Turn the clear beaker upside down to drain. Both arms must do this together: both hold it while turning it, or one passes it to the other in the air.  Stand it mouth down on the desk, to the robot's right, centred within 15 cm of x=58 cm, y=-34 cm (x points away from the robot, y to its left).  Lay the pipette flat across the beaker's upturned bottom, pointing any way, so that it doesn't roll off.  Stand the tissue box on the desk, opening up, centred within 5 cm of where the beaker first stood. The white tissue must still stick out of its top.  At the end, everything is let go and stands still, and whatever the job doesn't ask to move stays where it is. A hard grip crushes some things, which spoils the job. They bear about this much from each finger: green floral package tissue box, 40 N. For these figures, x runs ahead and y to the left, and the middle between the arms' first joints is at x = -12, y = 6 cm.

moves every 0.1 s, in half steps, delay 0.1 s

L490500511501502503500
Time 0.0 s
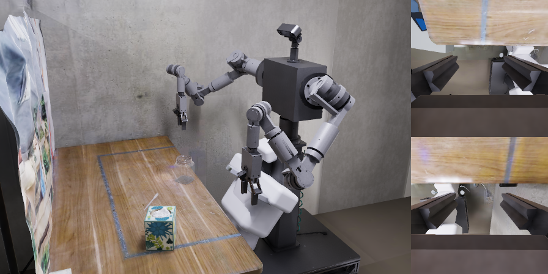C520 R466688813500600502468498595075e491653857 L543686589498600502467498594076e590655574

L476498521500504506500
L455496543500506513500e489486494
L437496563500510517500e484486498
L426496578501514520500
L415496589502514524500
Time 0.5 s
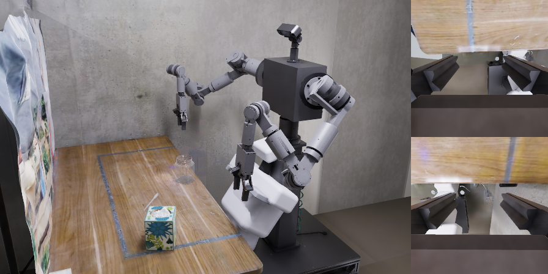C520 R466688813500600502468498595075e491653857 L533686600489599503473494596075e587654576

L416496593501514526500
L421496595501516526500
L425496596501516526500
L429496598501516526500
L434498602501518528500
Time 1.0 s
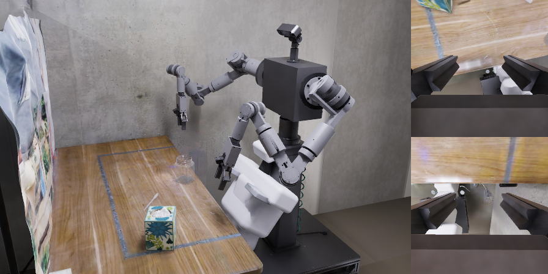C520 R466688813500600502468498595075e491653857 L512686625467594507489489599075e581658586

L437500605503518529500
L444502610502520530500
L450500612502520530500
L459500615503520533500e528536546
L467502616503520533500e539542546
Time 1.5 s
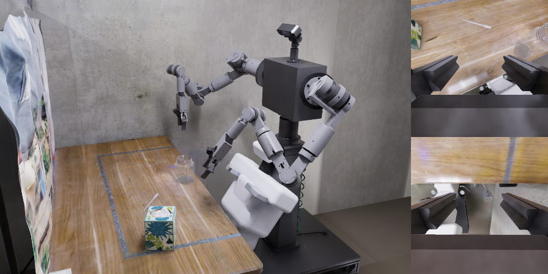C520 R466688813500600502468498595075e491653857 L496685653444581517511487599075e583663596

L477506617503520533500
L486506622502522535500
L500508619502522535500
L511508619502524535500
L513510613503522533500
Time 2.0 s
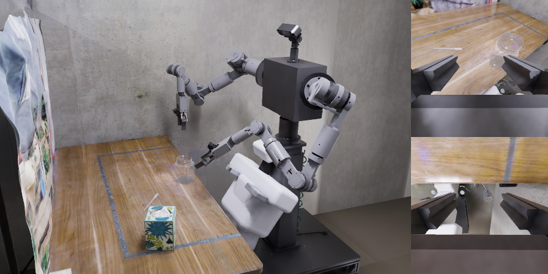C520 R466688813500600502468498595075e491653857 L491687685426559532534493594075e596673606

L514512605502520530500e561526532
L503516582501514522500
L490518558502508511500
L485508537502506507500
L486506521
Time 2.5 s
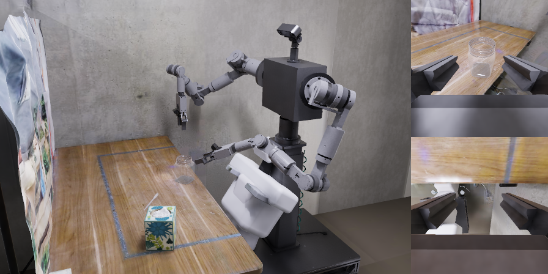C520 R466688813500600502468498595075e491653857 L492692706421544542547500588075e606678612

L492500510
L498496506
L501496504
L501498503
hold
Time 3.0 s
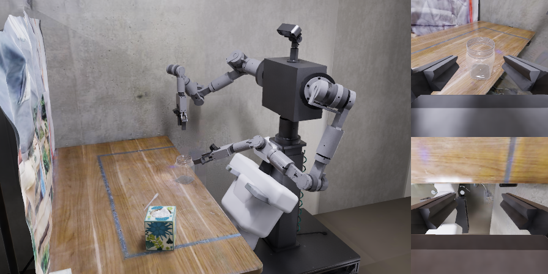C520 R466688813500600502468498595075e491653857 L490693707421543543547500588075e605678613

hold
hold
L494502504
L489506507
L476510515
L465514520
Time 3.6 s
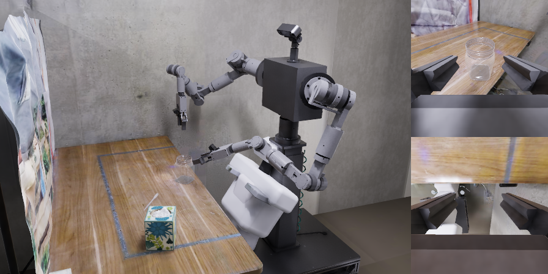C520 R466688813500600502468498595075e491653857 L488693709421543543548500588075e604678614

L460516522
L460516522
L465510520
L471506517
L476504515
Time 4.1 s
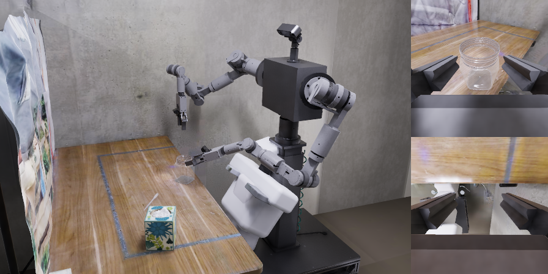C520 R466688813500600502468498595075e491653857 L480697714421543543548501588075e598677619

L479502512e473488503
L485502507e476490496
L492500506
L497500501500500500460
L498500499500498500460
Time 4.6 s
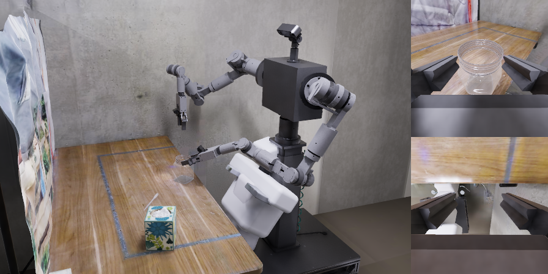C520 R466688813500600502468498595075e491653857 L475698716420543543548500588075e592675621

L500500500500498500460
L500500500500500500460
L500500500500500500460e494496492
hold
hold
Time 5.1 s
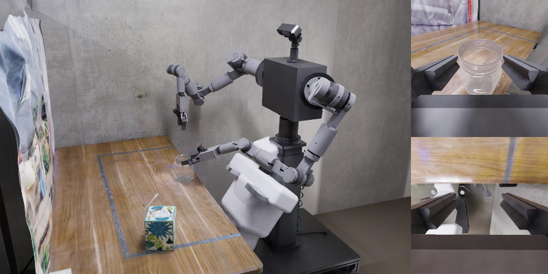C520 R466688813500600502468498595075e491653857 L475698717420543543547500588074e592674621

hold
hold
L503492499
L503484497
L506472496499502502490
Re491482524 L508460494498504506490
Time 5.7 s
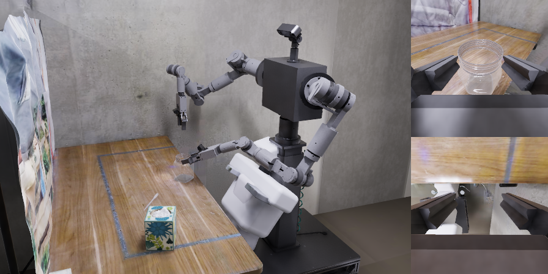C520 R466688813500600502468498595075e491653857 L475695716420542543547500588074e591674620

R502498488494500498500e492480529 L507460492491508514490
R502494475489498496500 L503464491486512521490e493490461
R507488450476500491500 L500472489484516528490
R513484428462500487500 L498478487479520535490
R516482414457500483500e512506513 L500478489476522536490
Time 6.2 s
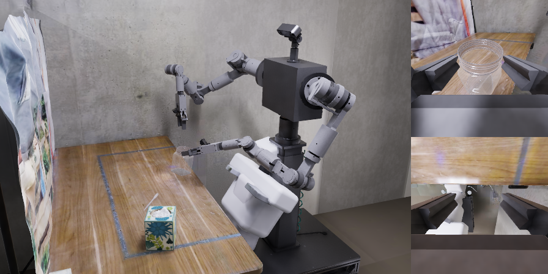C520 R467686805504599489467512594075e491652859 L476685714418532548555520581074e591672611

R517478406455500482500e516510510 L500482487476522536490
R517476404453498483500 L500480487476522536490
R517476404454498481500 L501482490478522537490
R517476404454500481500 L500482487478522537490
R517476404452500481500 L503482491476522536490
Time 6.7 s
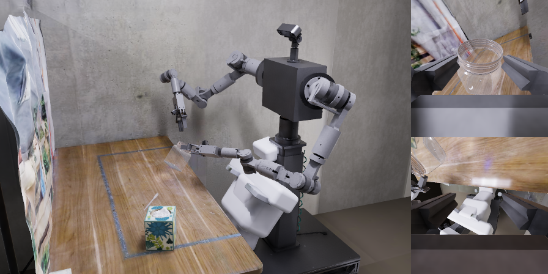C520 R470681780519584449471555579075e497658856 L476680711421515559556556561074e595672603

R519476405452500479500 L501484490476520536490
R518472402454500479500 L500482487478520537490
R517472404454500481500 L503482492479522535490
R517472404454500481500 L503480492480522533490e495504513
R517472404452500479500 L503482492480522533490
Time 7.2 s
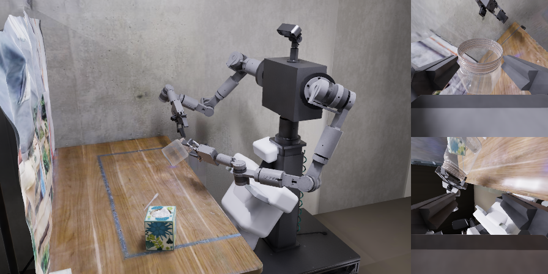C520 R475675754531549419482587546075e508669845 L476675708431504573541584535074e603676608

R515468405452500479500 L501480492479522535490
R515470405456498480500 L501480492477522534490
R514472407460498481500 L500478489477522534490
R509476416469500485500 L500478489480520533490
R504482429480500491500 L499480491483518530490
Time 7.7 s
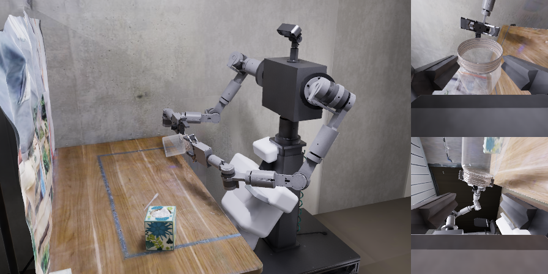C520 R479669729537508408496600508075e517674828 L477670706447500585514599509074e595674606

R500488451491500495500 L500488494488512521490
R498492470 L499490496493508513490
R496494488 L499496497496504505490
R494494498
R496496501
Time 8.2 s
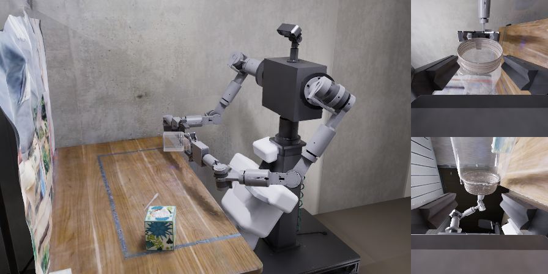C520 R479668720537501407498600501075e518674821 L477668704455500589500600500073e589670605

R496496501
R496494501
R498496499
hold
hold
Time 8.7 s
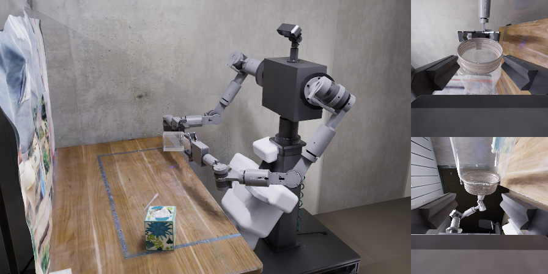C520 R479667720537501407499600501075e518674821 L476668704455500589500600500073e589670605

hold
R499500491
R498502482
R498504470
R498506457
R499502461
